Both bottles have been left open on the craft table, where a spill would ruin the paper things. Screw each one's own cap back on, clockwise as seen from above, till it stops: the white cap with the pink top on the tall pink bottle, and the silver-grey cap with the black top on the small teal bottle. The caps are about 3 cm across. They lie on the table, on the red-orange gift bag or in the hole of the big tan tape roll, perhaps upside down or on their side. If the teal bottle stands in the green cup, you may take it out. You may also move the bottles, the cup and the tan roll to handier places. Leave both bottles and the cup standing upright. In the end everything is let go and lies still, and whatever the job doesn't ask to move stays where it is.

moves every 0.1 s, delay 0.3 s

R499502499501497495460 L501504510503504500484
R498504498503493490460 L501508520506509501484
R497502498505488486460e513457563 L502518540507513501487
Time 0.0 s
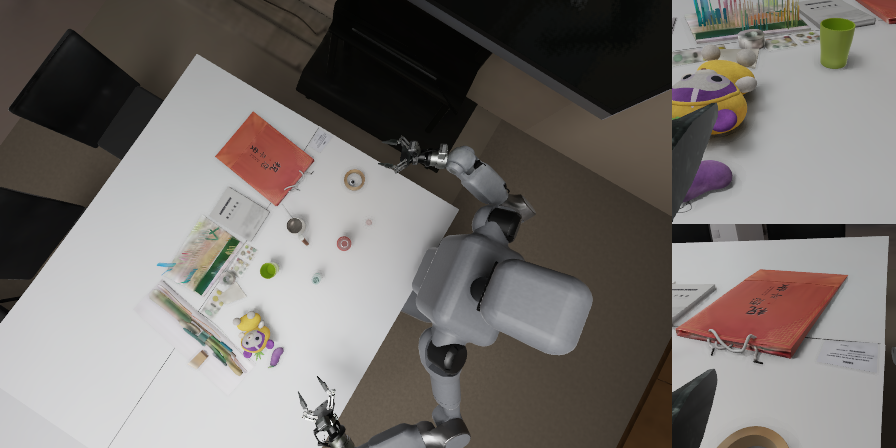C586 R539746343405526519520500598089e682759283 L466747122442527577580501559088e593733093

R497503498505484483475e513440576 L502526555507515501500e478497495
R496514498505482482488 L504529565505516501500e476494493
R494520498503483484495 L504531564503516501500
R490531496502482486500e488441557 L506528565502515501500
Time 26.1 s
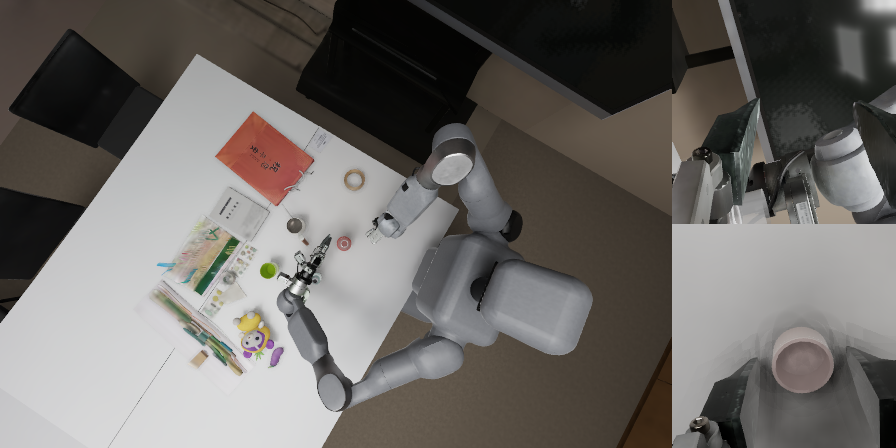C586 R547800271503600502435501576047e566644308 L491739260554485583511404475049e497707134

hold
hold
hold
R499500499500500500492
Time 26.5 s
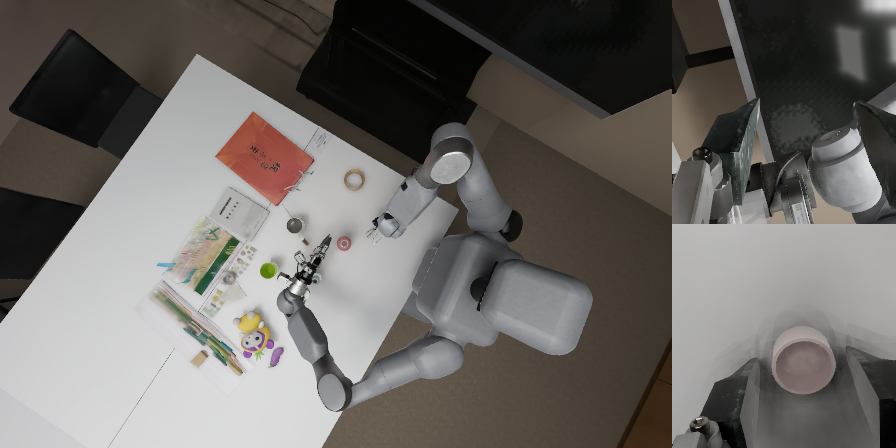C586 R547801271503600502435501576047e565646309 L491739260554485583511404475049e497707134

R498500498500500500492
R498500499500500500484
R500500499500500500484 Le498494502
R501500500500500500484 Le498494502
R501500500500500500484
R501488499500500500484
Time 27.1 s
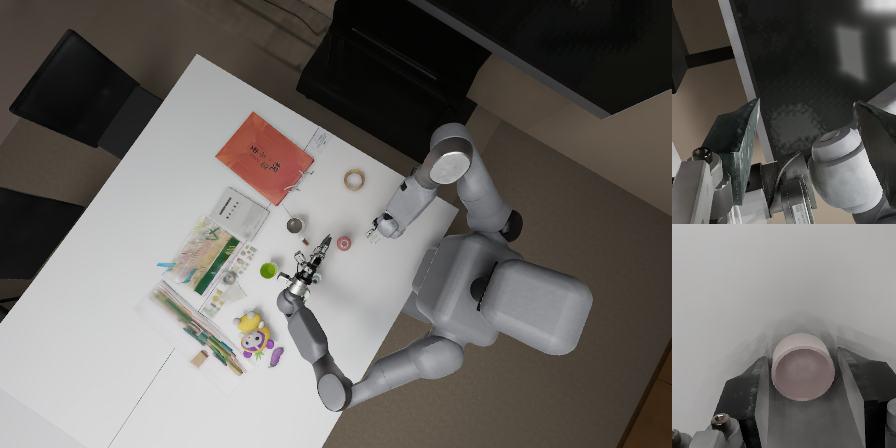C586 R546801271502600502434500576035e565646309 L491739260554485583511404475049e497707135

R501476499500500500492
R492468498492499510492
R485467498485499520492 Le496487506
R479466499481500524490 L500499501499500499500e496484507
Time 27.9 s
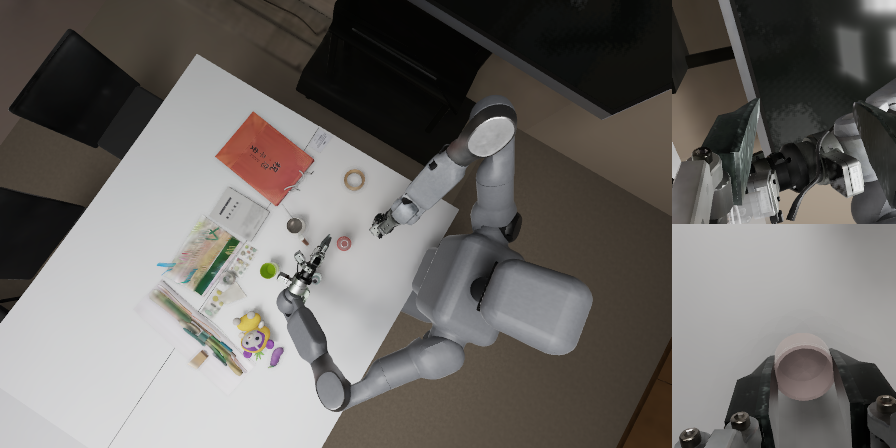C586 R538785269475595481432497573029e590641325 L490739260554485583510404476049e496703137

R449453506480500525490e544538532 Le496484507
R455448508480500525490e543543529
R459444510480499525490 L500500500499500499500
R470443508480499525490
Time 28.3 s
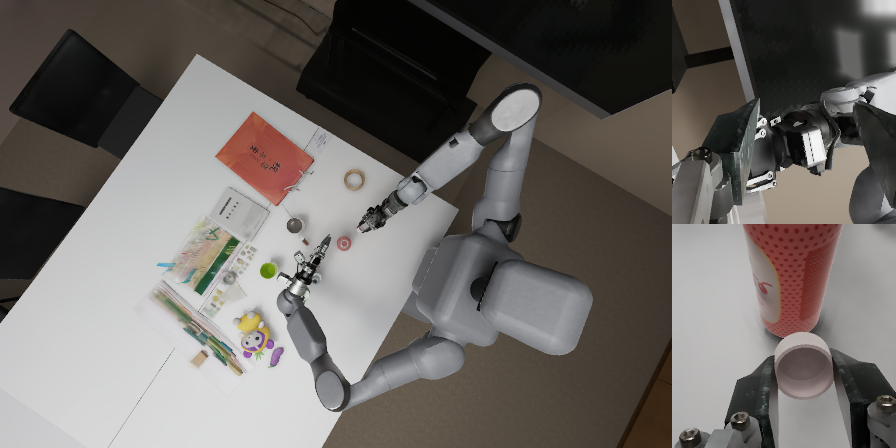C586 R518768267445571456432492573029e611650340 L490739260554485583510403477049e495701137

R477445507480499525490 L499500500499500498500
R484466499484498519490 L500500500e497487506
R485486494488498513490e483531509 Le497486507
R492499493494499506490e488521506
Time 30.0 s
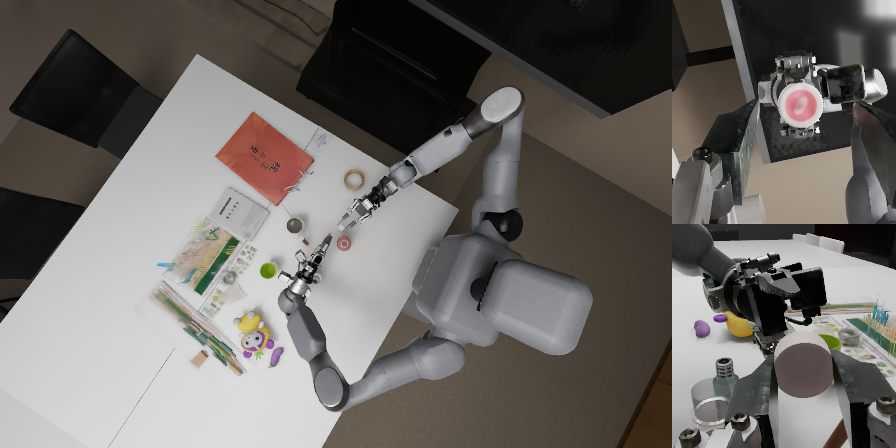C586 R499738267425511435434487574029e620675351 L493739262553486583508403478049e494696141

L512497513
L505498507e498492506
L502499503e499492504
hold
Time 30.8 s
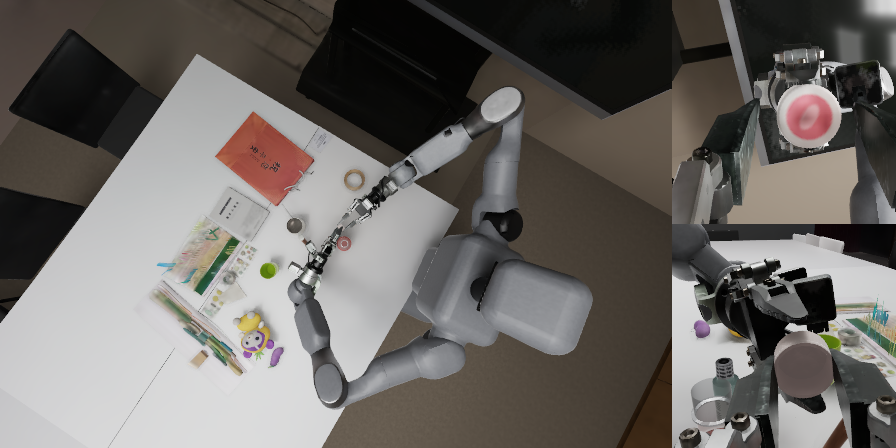C586 R499738267425511435434487574029e620675351 L501738270554485583508403478049e493694144

L500500499500500500484
L500501500500500500484
L500501500499500500484
L499500500499500500484
L499499500500500500484
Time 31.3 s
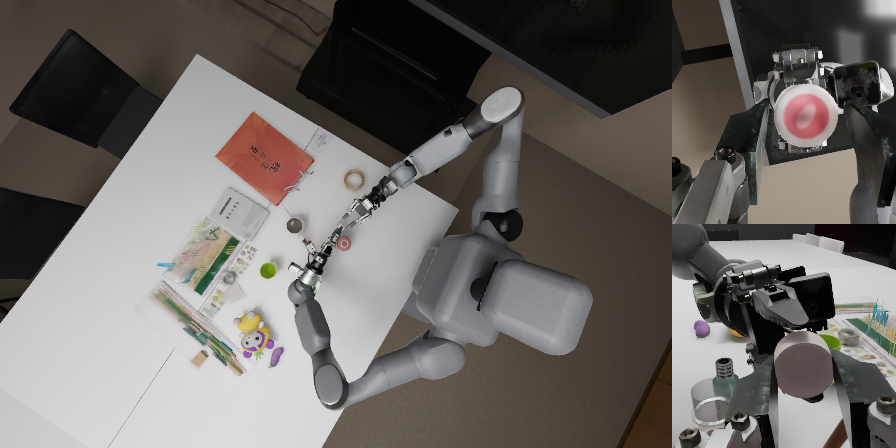C586 R499738267425511435434487574029e620675351 L501738270554486583508403478036e493694143

L500500500500500500492
L500500500500500500492
L500500500500500500492
hold
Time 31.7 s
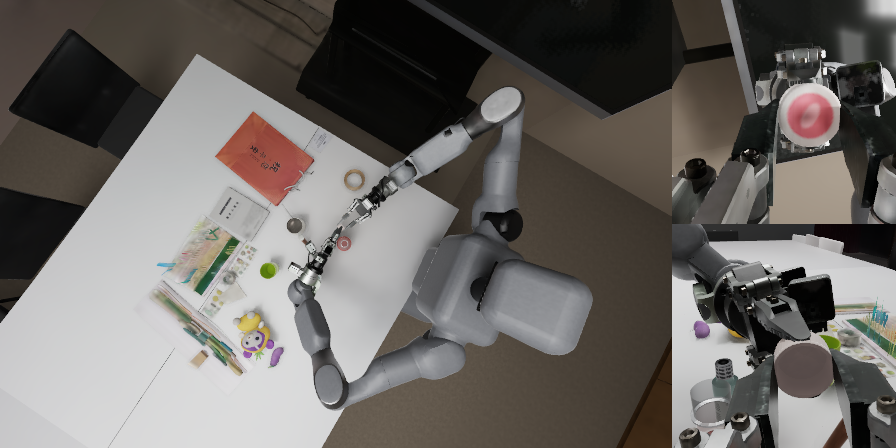C586 R499738267424510435435487574029e620675351 L501738270554486583508403479029e493694143

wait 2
R500500500500500500540
R500500500500500500540
R500500500500500500540
R500500500500500500534
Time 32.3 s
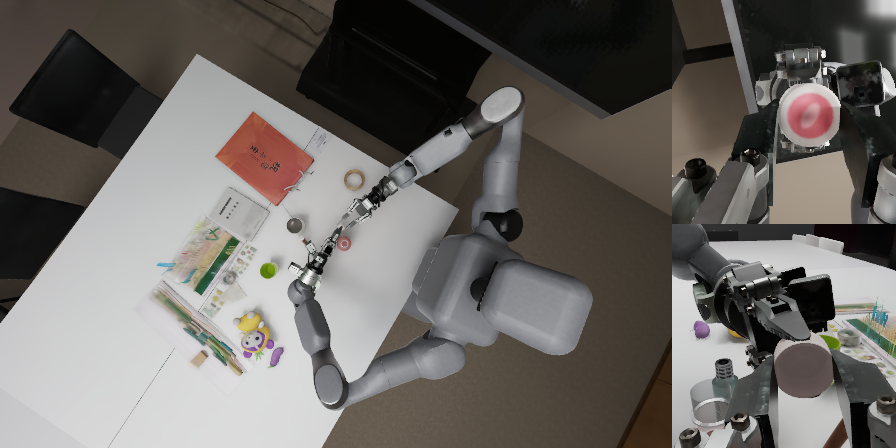C586 R499738267424510435435487574032e620675351 L501738270554486583508403479029e493694143

R500500500500500500521
R500500500500500500512
hold
hold
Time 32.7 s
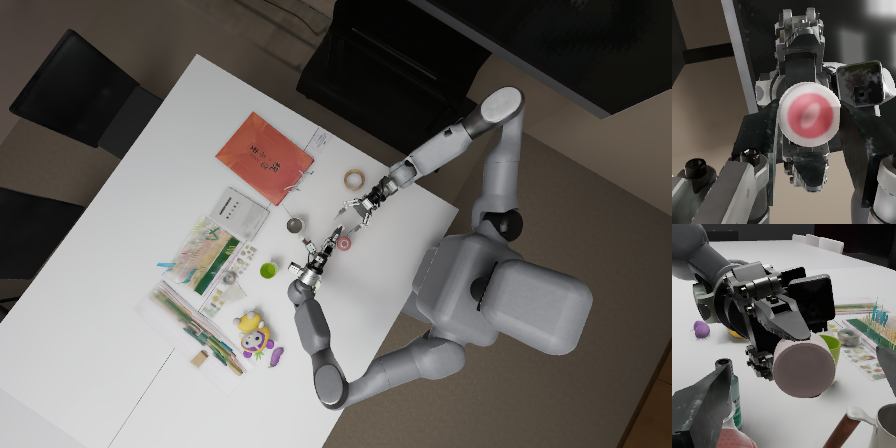C586 R499738267424510435435487574080e620675351 L501738270554486583508403479029e493694143

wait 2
R509499508 L498501496
R518498516 L496501493
R520496520500500499500 L494502491495500505490
R518495517e545521500 L494503491491500509490
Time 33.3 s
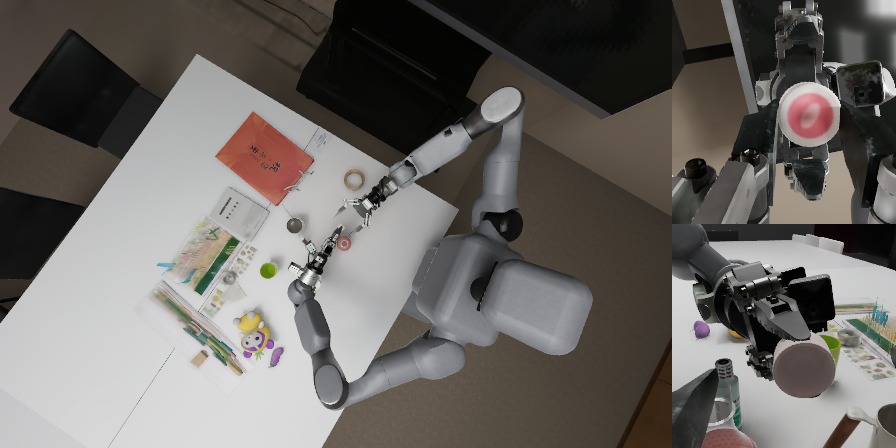C586 R500738268425511435434487574088e622675351 L501738270554486583508403479029e493693143

R511497510500499499500e530518500 L495497492485500517490
R506500504499499498500 L499498494480500522490e516443487
R504506499499498498500 L502490494479500524490e520436490
R505509498499498498500 L505493492478501524490
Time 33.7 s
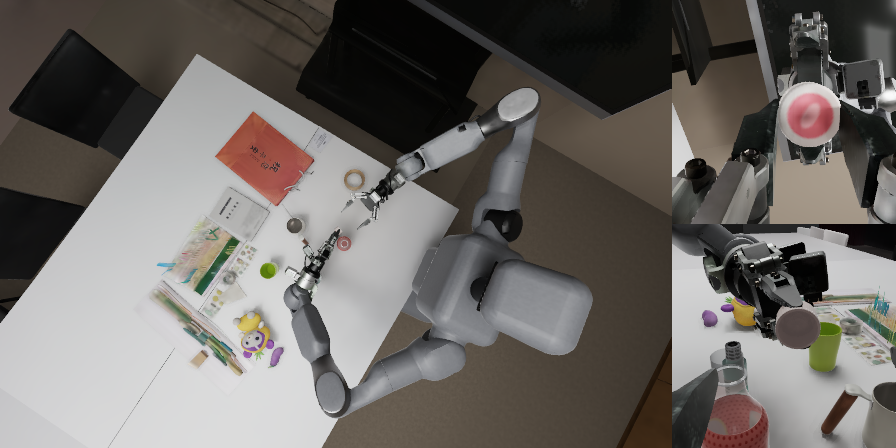C586 R507738274426513434433487573088e635680352 L499740266554500584517402489029e495687140

R506515496500498497500 L508491490478501524490
R507517494500497496500 L508490490478501524490
R508520492500497496500 L512490488478501524490e535434512
R508521492500498496500e493506502 L512492486478501524490e542429521
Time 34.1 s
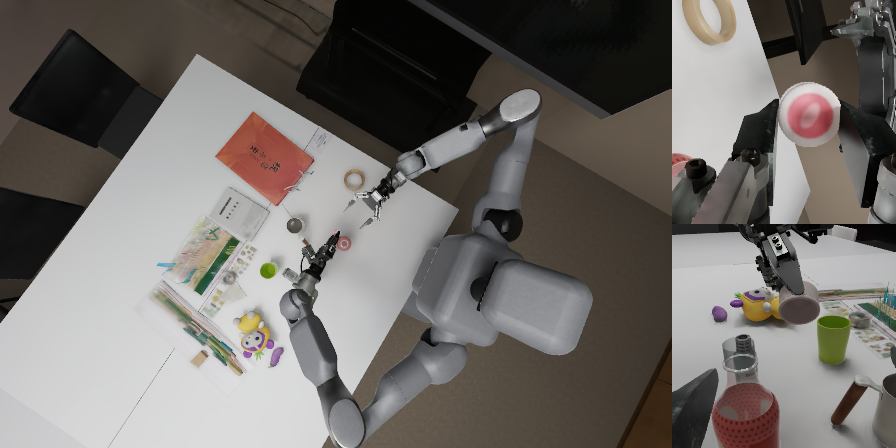C586 R510740273428514432431490571088e637682352 L497739263546543578549415518029e503665136

R510523492500498496500e495508502 L513496480478501525490
R511522492499498496500 L514497476478501525490
R511522493499498496500 L518502472477500524490e565440534
R512522494499497496500 L519507469477500525490e575442545
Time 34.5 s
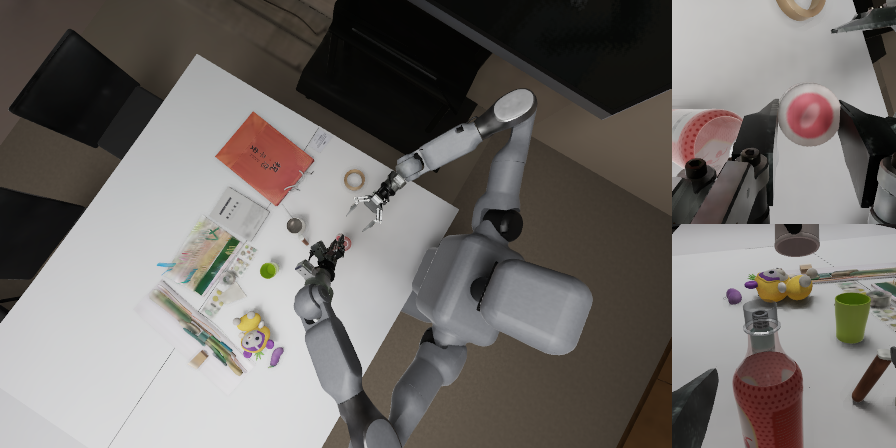C586 R513748270431518430428494569088e634682352 L500737258524577559573445541029e518641140

R507517494499498496500 L513512474481499521490
R502513494500499496500e494506501 L509514483486499515490
R500506495e498506501 L504509492493500507490
R500501498 L503503497498501502490
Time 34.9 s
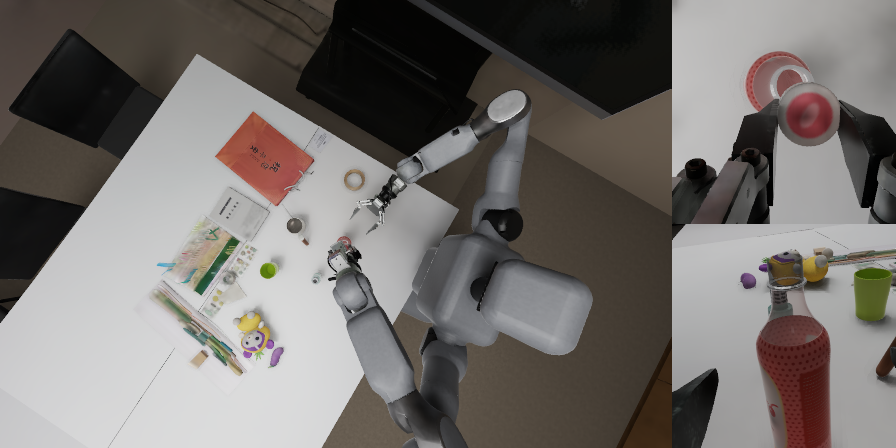C586 R517756268435520427425498567088e632684353 L505738248494594533584487552029e540620153

hold
hold
hold
R493504493
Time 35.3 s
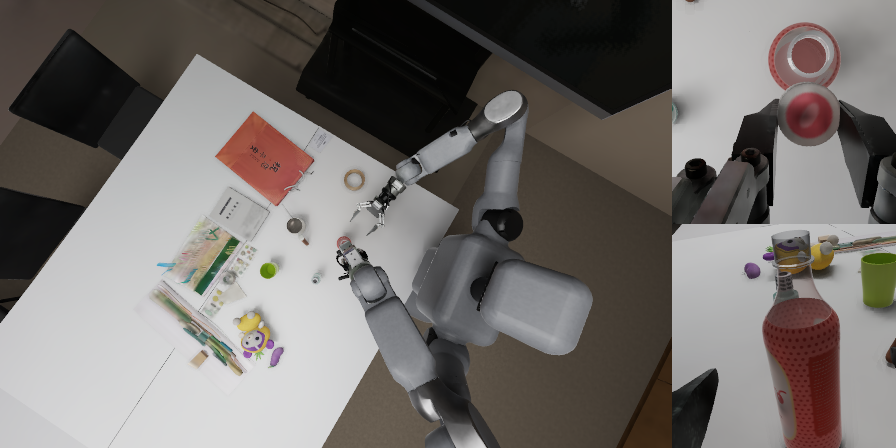C586 R517759267436522427425500566088e630685353 L507740245485596525585499553029e549615160

R487509486
R484514480
R482516478
R482516477e465515499
R482515478e470519498
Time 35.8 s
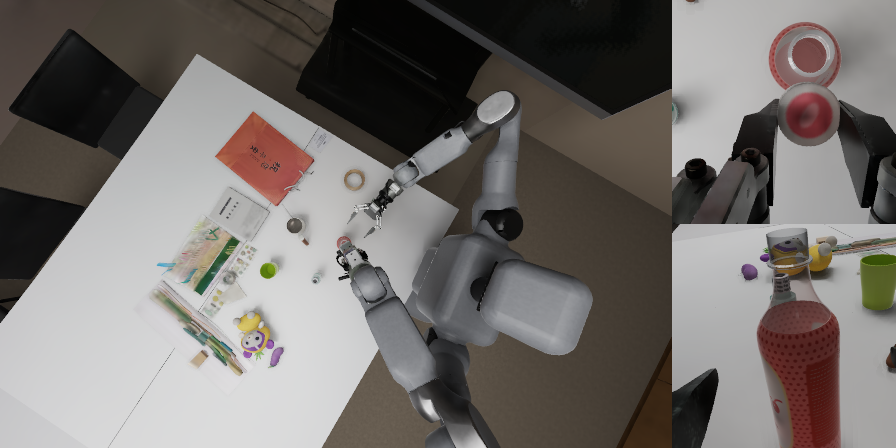C586 R514761263435522427425500567088e623685353 L507740245485596525585500553029e549615160

R483512481
R485510482
R488508484
R489507486e486514497
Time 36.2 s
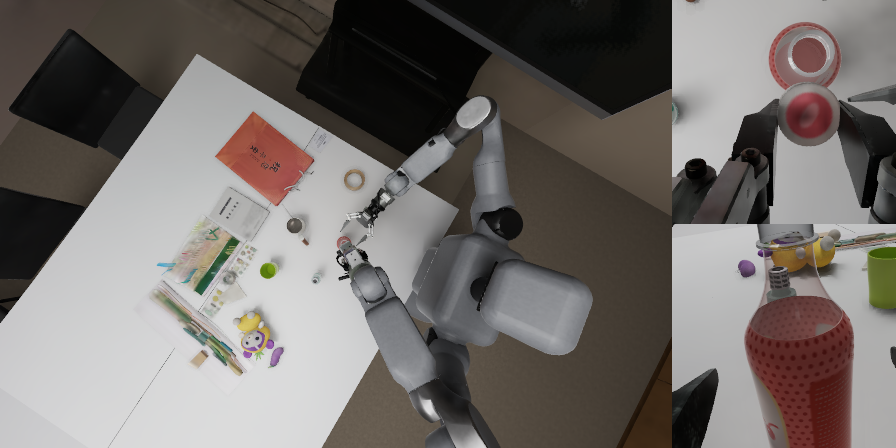C586 R506766256435522427425500566088e610689353 L507740245485596525585500553029e549615160

R490505489e491514498
R491504491
R495502494
R499501497
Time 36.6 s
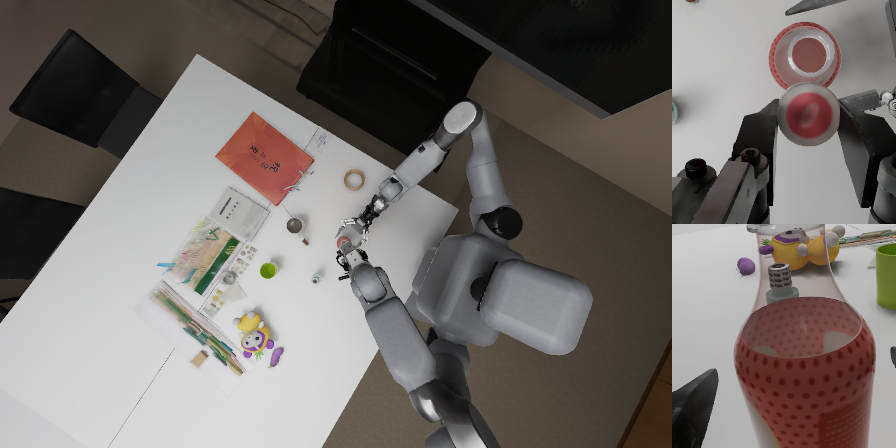C586 R501769250436522427425500566088e602693352 L507740245485596525585500553029e549615160

hold
hold
R499500500500500500492 L496501508
R499500500500500500492 L493502516
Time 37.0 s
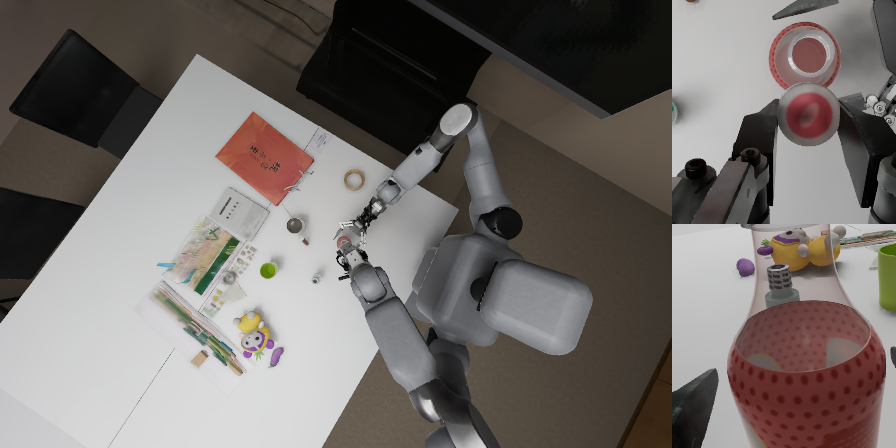C586 R500770248436522427425500566088e600695351 L507740245485596525585500553029e549615161

R500500500500500500484 L492508521
R500500500500500500484 L492514521
R500500500500500500484e505506501 L495516512e473510508
R500500500500500500484e506507502 L498514505e473511497
R500500501499500500484 L501511503
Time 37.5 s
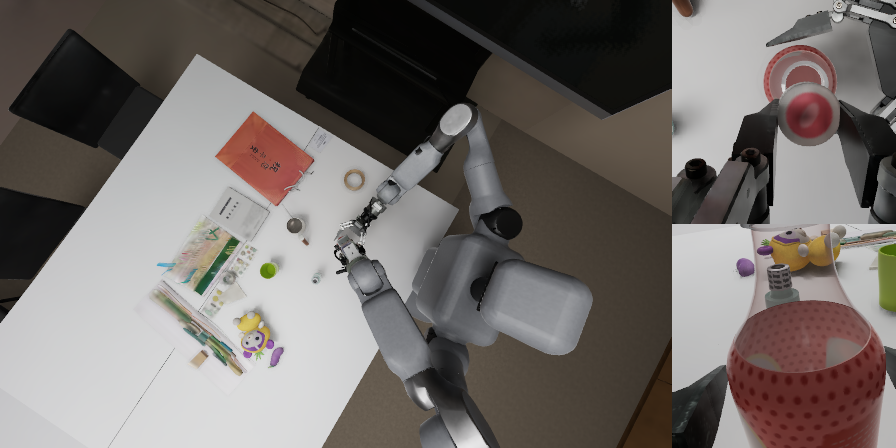C586 R500770248436522427425500566075e600695351 L504743250485596525585500553029e545615165

R500500500500500500484 L502510501
R500500500500500500484 L501510500
R500500500500500500492 L501511499e482510496
R500500500500500500492 L501508499e484509494
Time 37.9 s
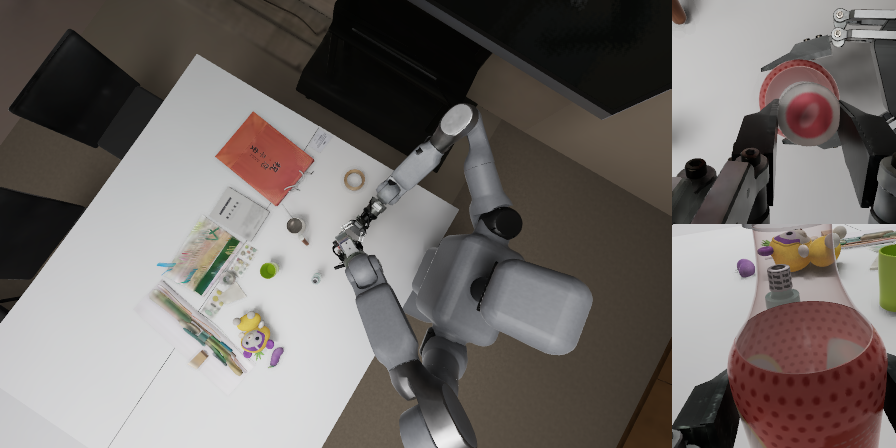C586 R500770248436522427425500566062e601696352 L503748253485595525585500553029e538619167

R500500500500500500492 L502505500
L502505499
L502504498
L502504498
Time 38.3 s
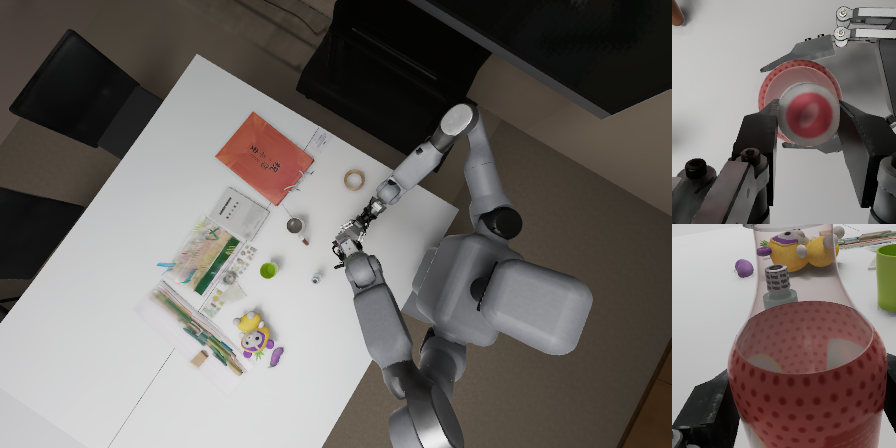C586 R499770248435522427425500566062e601696352 L503750253484595526585500553029e533621165

L502504498
L502504498
L502504498
L502504498
L502504498
L502504498
L502504498
L502504498
L502505498499508499490
L502505498499516499490
L502505498499522499490
L502505498499526499490
L502506498499526499490e485512492
L502506498499526499490e490507499
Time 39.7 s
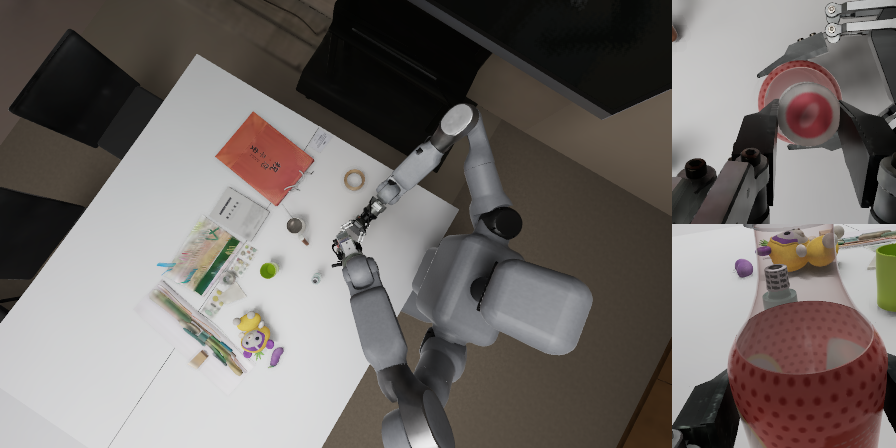C586 R499770248435522427425500566062e601696352 L503750253488595528593500538029e530623162

L502506497499529499490
L502506498499530498490
L502505498499531498490e491505511
L501504499499532499490e493503515
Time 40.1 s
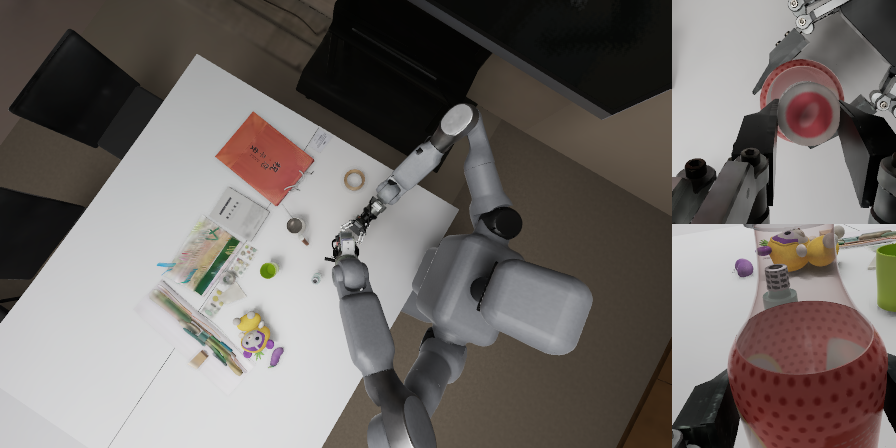C586 R500770248435522427425500566062e601696352 L503750253499595530600501498029e524628158

L501503499499533500490
L500502500499533499490
R499501502 L500501500499533499490
R499500502 L499501500500533500490e480518509
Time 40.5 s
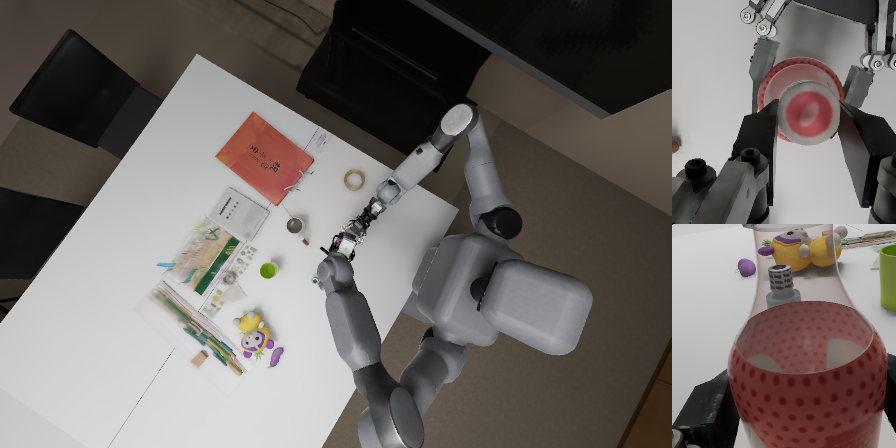C586 R500770248436522426425500566062e601696352 L504751253514596526588501452029e519631161

R499500502 L499501501500534500490e478521508
R499500502 L500501501500534499490
R499500502 L499501501500533499490
R499500502 L499501501500533500490
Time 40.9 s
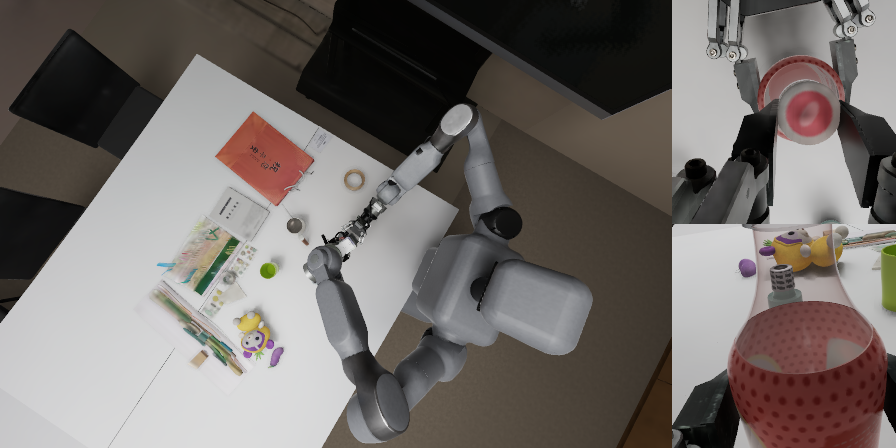C586 R500770248436522426425501566062e601696352 L504751252524596516554500416029e514636166

R499500502 L499501501499534500490e484519516
L499501501499534500490e483521515
L500501502500534499490
L500501500500534500490
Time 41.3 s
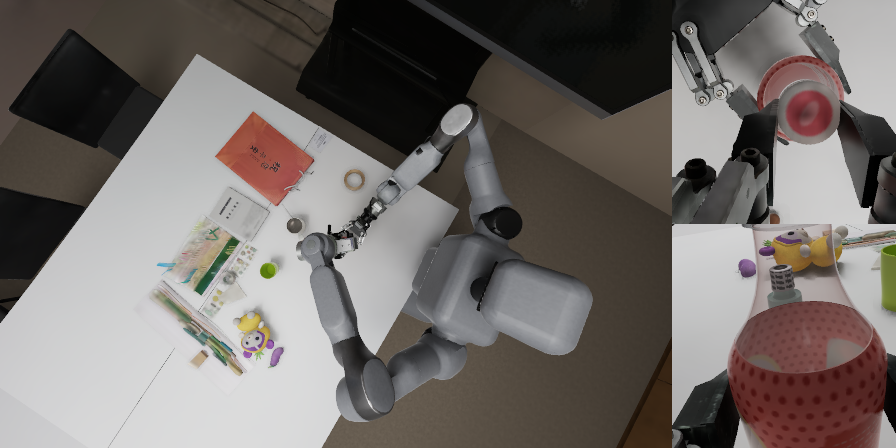C586 R500770248436522426425501566062e601696352 L504751252529596502507500400029e508642172

L501502500500527500490
L501502500499520500490e491515507
L501501500499511500490e492513503
L501501500500504499490
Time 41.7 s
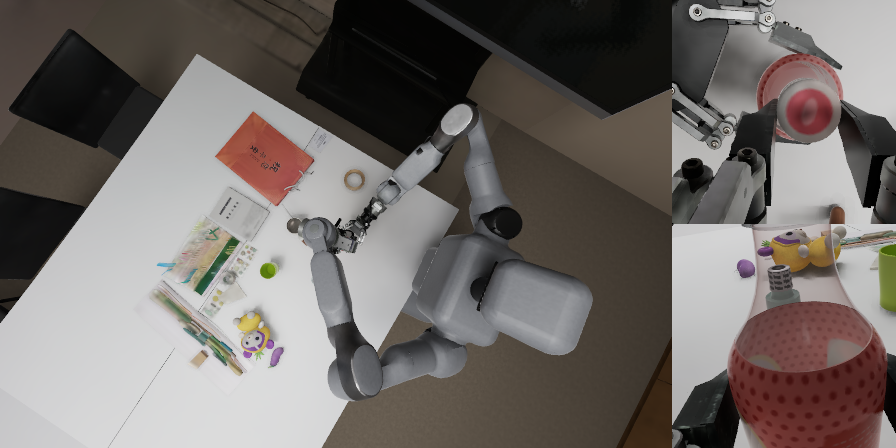C586 R500770248436522427425501566062e601696352 L504751252527596489461500408030e504648178

hold
hold
hold
hold
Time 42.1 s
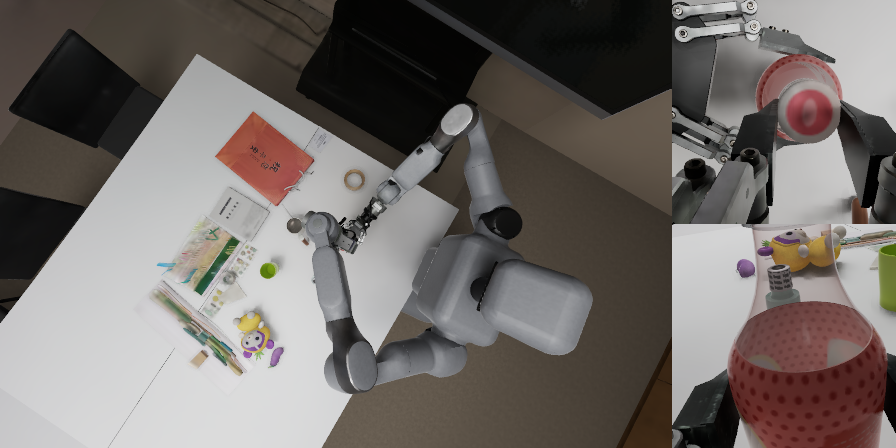C586 R500770248436522427425501566062e601696352 L504751252525596485448500414029e502651179

R500500500500500500527 L500501500500500500528
R500500500500500500527 L500501500500500500528
R500500499500500500522 L500501500500500500523
R501500497500500500508 L500500501500500500508
R502500497
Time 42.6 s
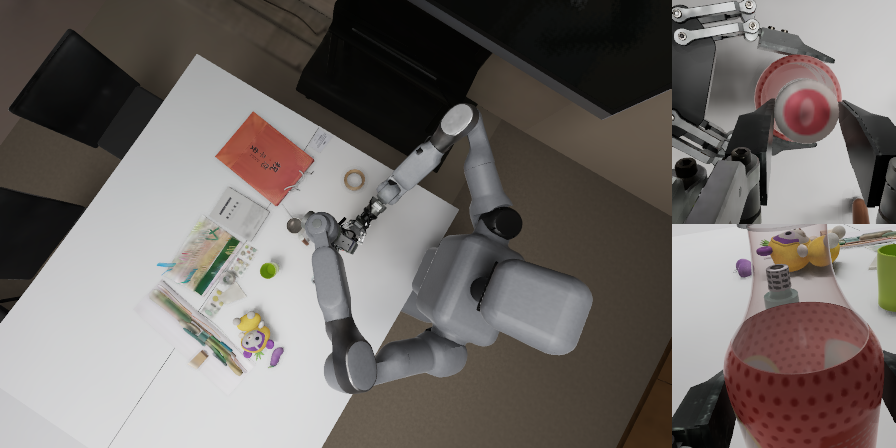C586 R500770249435522427425500566073e601696352 L504751252525596485448500414041e502651179

R503500497
R501500498
hold
R510495510 L500487501500490500500
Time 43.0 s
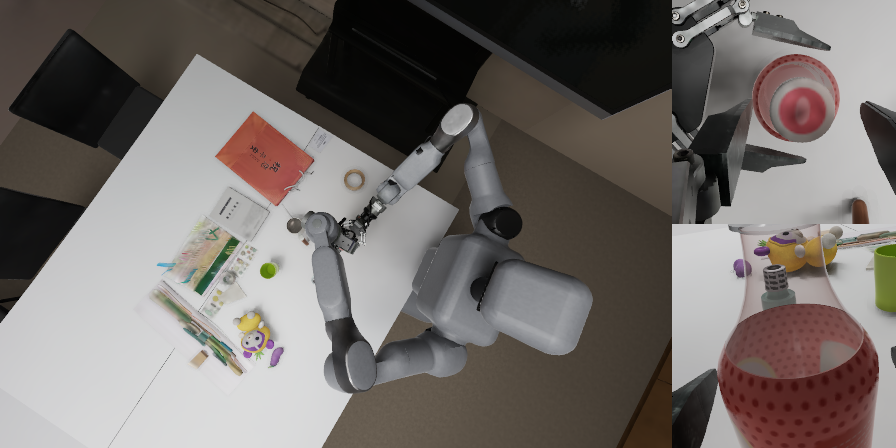C586 R499770249435522427425500567088e602696352 L504751252525596485448500414056e502651179

R519489521 L500474501500480500500
R522485529 L494466501500477501500
R521483529 L492467501500478501500
R522484529 L490466502500477501500
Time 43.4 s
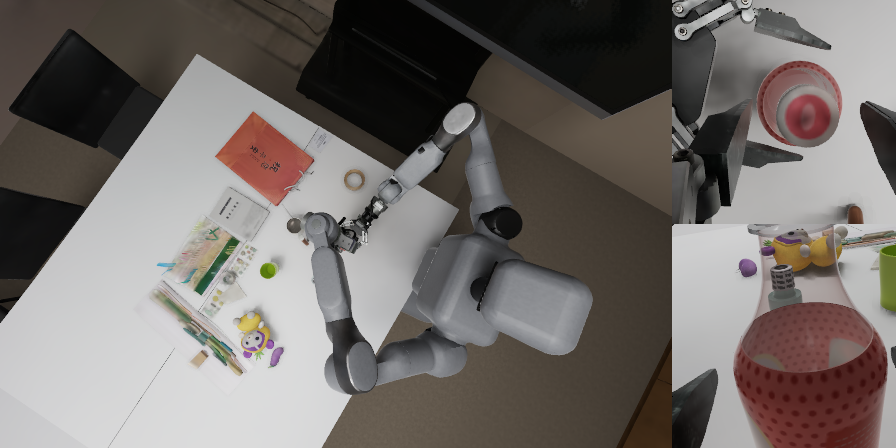C586 R502769250436522426425500566088e605695352 L505749252527595487456500410056e503650178

R521485530 L488463503500476501500
R523487532 L490476502501486501500
R525488534 L494491501501496501500
R514492523 Le507492503
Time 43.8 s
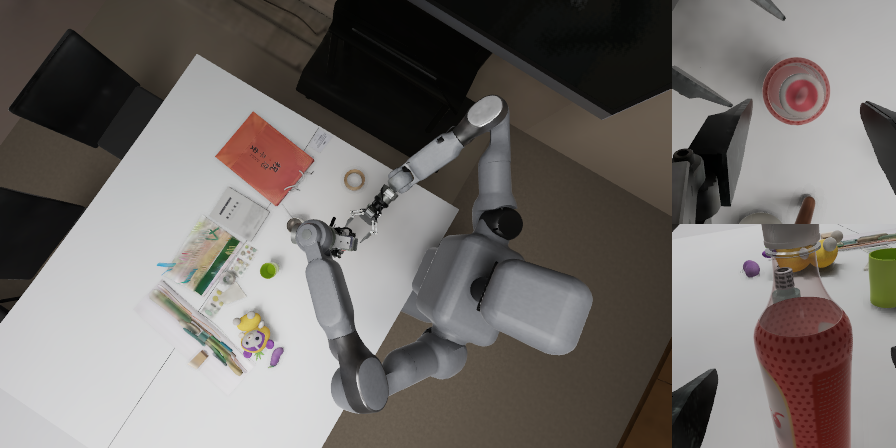C586 R512763261436522426425501566088e623692354 L503735253530595495488499401056e507644173

R503496510 Le507492504
R499498501 L498499499
hold
hold
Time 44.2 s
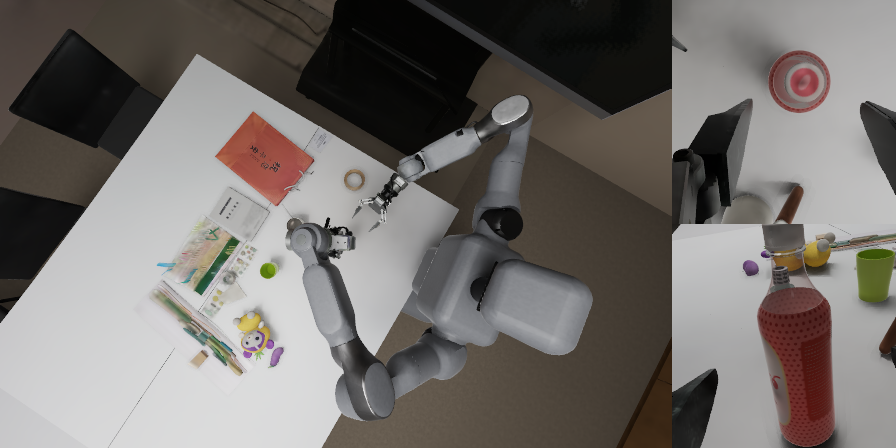C586 R520760270435522427425500566088e640692352 L502732253530595498495500400056e509641172

hold
hold
hold
hold
hold
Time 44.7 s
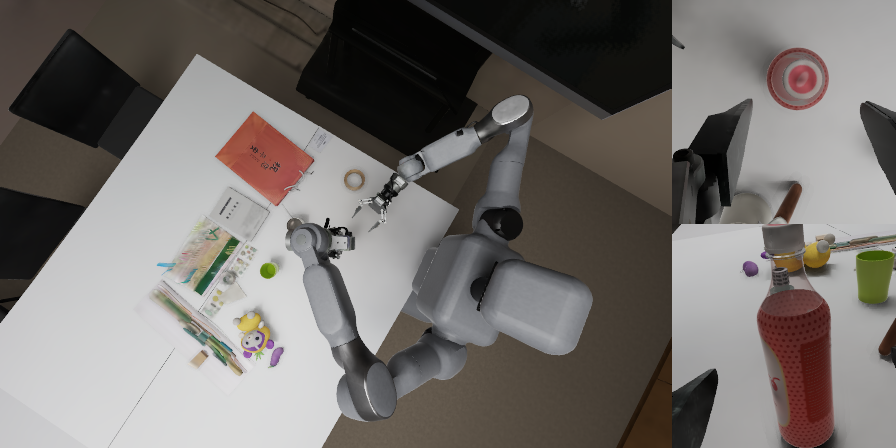C586 R519760270435522427425500566088e640692352 L501731253530596498496500400056e510640172

hold
hold
hold
hold
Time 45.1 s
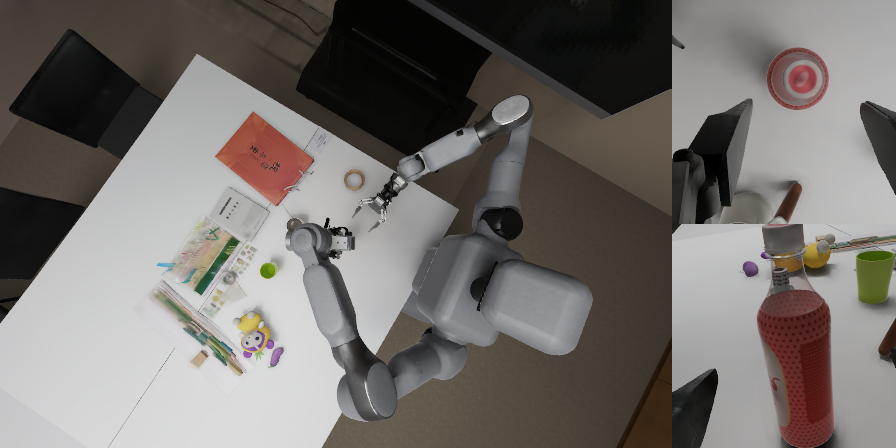C586 R519760270435522427425500566088e640692352 L501731253530596498496500400056e510640172

hold
hold
hold
hold
